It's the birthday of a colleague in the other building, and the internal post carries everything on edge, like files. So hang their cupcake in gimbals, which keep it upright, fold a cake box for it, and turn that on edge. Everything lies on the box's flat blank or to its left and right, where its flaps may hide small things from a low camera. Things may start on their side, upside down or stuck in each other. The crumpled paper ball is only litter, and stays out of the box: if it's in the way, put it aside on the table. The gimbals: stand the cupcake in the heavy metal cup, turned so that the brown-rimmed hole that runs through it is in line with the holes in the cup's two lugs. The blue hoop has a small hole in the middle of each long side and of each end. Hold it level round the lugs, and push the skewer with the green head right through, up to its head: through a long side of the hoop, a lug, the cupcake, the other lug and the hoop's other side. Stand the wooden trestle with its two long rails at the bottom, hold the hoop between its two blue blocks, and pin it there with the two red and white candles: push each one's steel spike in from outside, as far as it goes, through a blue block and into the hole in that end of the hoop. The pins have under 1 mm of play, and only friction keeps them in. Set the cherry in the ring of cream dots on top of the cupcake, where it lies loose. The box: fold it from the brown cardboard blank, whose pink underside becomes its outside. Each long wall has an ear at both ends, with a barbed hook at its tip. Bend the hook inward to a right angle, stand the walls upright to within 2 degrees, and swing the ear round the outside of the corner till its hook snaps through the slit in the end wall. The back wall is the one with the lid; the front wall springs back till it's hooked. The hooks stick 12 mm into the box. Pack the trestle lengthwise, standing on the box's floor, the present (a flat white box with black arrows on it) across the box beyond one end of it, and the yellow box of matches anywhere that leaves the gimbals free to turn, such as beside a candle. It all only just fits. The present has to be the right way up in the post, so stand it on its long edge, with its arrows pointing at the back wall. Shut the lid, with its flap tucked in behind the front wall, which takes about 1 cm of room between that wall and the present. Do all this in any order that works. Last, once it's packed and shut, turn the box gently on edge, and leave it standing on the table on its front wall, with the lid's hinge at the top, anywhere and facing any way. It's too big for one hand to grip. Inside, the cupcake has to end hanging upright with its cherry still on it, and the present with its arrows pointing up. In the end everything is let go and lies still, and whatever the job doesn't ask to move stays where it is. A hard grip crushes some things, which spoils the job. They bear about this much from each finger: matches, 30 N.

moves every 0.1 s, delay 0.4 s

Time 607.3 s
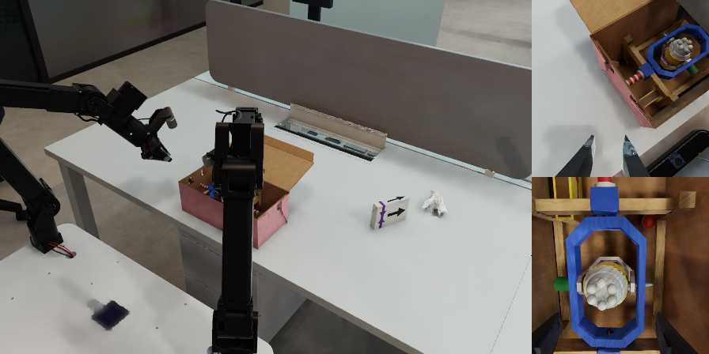C535 R480695501477596518561499579069 L438676518561577519531499405022

R499509499
R500507499
R499506499499500500479
R499506498499500500479
R500506499499500500488
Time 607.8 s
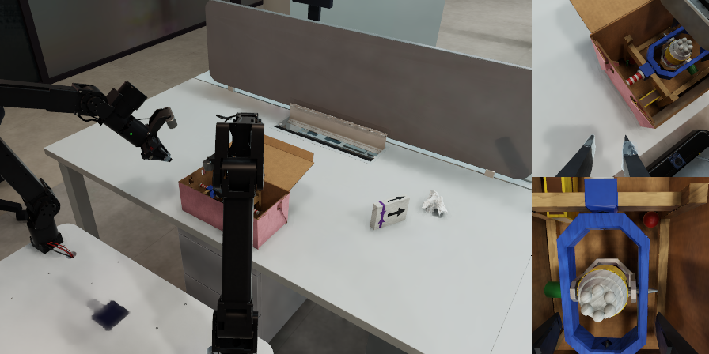C535 R480698501477596519561499579069 L438676518561577519531499405022

R501506499499500500488
R501505499499500500488
R500505499
R500505499
R500505499
R500505499
R500504499
R500504499
R501505499
R501505499
R500504499
R500504499
R501505499
R501505499
R501504499
R501504499
R501505499
R501505499
R500504499
